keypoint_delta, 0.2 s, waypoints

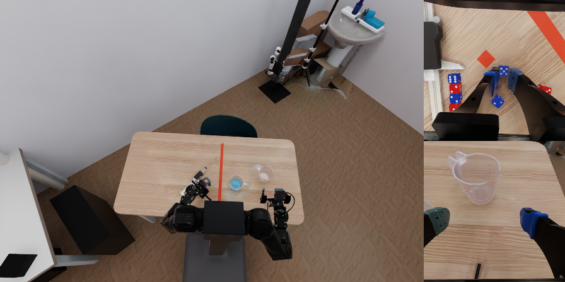R 361 1247 341, 2 49 87, 100 -1 -2, 95. L -37 1327 366, 33 89 31, 69 0 -72, 13. Camera 1347, 0 88 47, 100 0 0

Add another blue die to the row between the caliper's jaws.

R500500500496500500505500500 L492478498497500504504500497
